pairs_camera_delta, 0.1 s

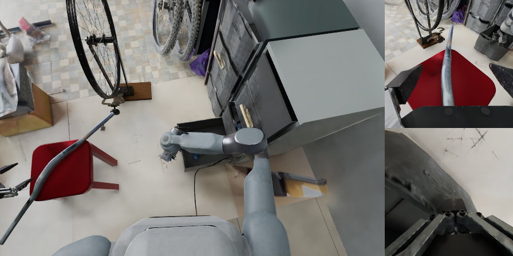R -85 110 1157, 4 15 99, -87 -48 11, 0. L -653 166 757, 49 -48 72, 84 48 -25, 101. Camera 1300, 6 -33 -94

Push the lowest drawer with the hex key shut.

R: position x=+34 y=-13 z=+7 rotation rx=+2.0 ry=+4.0 rz=-5.3 | L: position x=+0 y=+0 z=+0 rotation rx=+0.0 ry=+0.1 rz=-0.1 grip=+1
